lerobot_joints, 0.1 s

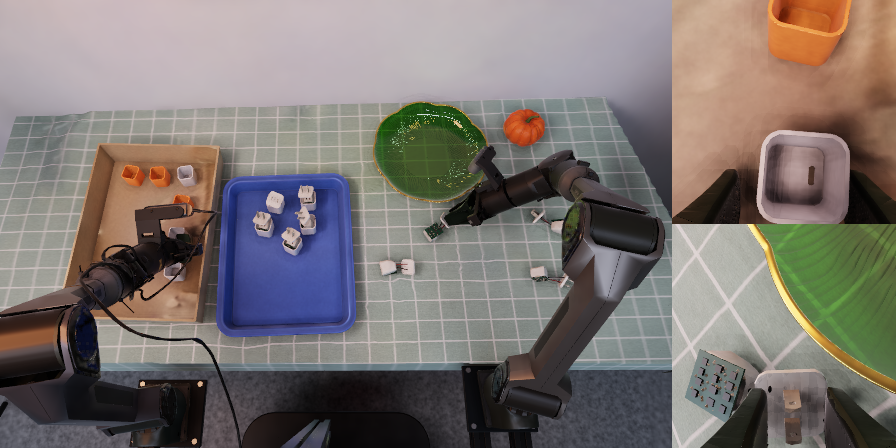R joints -18 122 -68 45 65 -90, 342 -257 31, -4 66 -75, 68 -53 -51, 21. L joints 8 96 -27 61 -10 -59, 309 307 25, 51 -5 -86, -1 -100 6, 43. Camera -3 -2 900, 36 -1 -93, -4 -100 0
{"right_j1.pos": -18.4, "right_j2.pos": 122.3, "right_j3.pos": -67.8, "right_j4.pos": 44.8, "right_j5.pos": 65.0, "right_j6.pos": -90.0, "right_grip.pos": 22, "left_j1.pos": 7.6, "left_j2.pos": 95.8, "left_j3.pos": -26.7, "left_j4.pos": 61.3, "left_j5.pos": -10.3, "left_j6.pos": -58.8, "left_grip.pos": 44}

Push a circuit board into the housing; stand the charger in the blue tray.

{"right_j1.pos": -18.4, "right_j2.pos": 122.3, "right_j3.pos": -67.8, "right_j4.pos": 44.8, "right_j5.pos": 65.0, "right_j6.pos": -89.9, "right_grip.pos": 22, "left_j1.pos": 7.2, "left_j2.pos": 95.7, "left_j3.pos": -26.6, "left_j4.pos": 60.6, "left_j5.pos": -10.3, "left_j6.pos": -58.4, "left_grip.pos": 0}
